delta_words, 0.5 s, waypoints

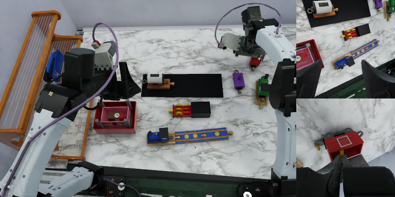R 350 798 640, 14 92 37, 27 -39 88, 5. L -133 605 391, 52 61 61, 86 -40 -33, 70. Camera 865, -10 86 50, 99 12 0

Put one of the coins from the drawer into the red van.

R away 1 tipaway 0 open 15 L near 1 tipaway 0 open 1
